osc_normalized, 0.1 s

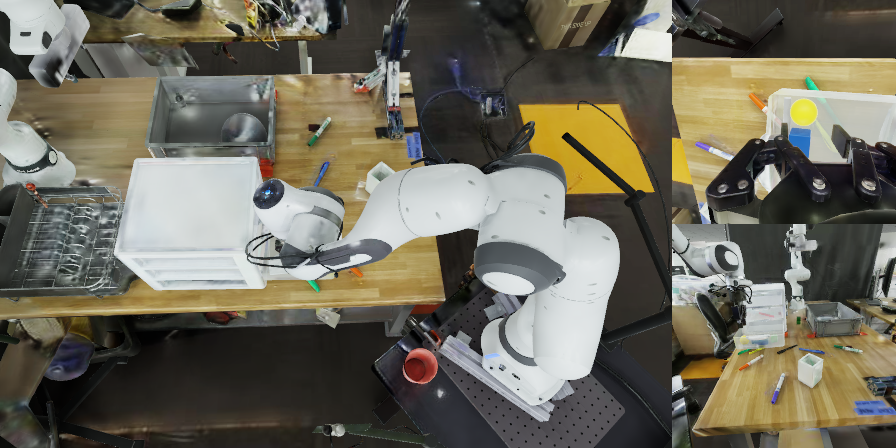R 487 272 157, -12 -16 -98, 60 78 -20, 56. Camera 114 499 1229, 34 -28 -90, -62 -78 1

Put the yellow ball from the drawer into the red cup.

[-0.003, -0.005, -0.077, 0.028, -0.020, 0.000, -0.26]
